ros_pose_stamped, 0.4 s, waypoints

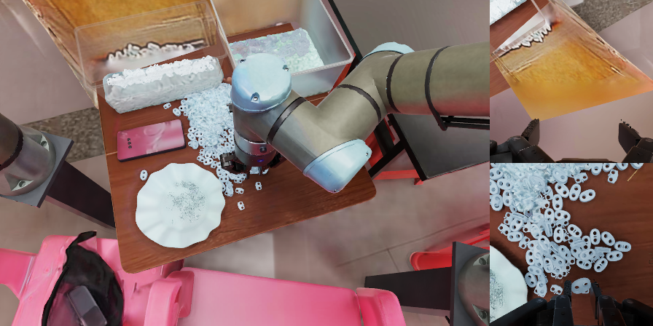R 114 6 63, 0 0 -100, 44 -90 0, 23. L 373 563 461, 46 1 -89, -2 100 1, 88. Camera -120 -36 700, 36 9 -93, 27 -96 1
right_pose: {position: {x: 0.1135, y: 0.0055, z: 0.0634}, orientation: {x: 0.975, y: 0.224, z: -0.001, w: 0.002}}
right_gripper: {position: 0.0234}
left_pose: {position: {x: 0.3733, y: 0.5634, z: 0.4615}, orientation: {x: -0.007, y: 0.972, z: 0.005, w: 0.237}}
left_gripper: {position: 0.0876}

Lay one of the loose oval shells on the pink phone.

right_pose: {position: {x: 0.1130, y: 0.1571, z: 0.0799}, orientation: {x: 0.975, y: 0.224, z: 0.000, w: 0.001}}
right_gripper: {position: 0.0000}
